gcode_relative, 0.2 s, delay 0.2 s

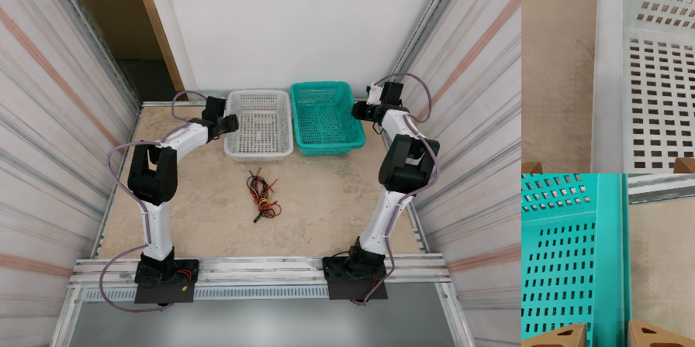R 582 -402 132, 74 16 -65, 1 -97 -23, 15. L 548 128 106, 71 -15 -69, 1 -98 22, 54. Camera -114 -1 851, 49 0 -87, -2 -100 -1

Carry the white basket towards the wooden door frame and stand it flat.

T1 G91 G1 X-5.6 Y-2.6 Z16.9 A-0.3 B-0.4 C0.0 S54.8
T2 G91 G1 X-0.3 Y0.5 Z-7.6 A0.3 B0.3 C0.4 S38.4
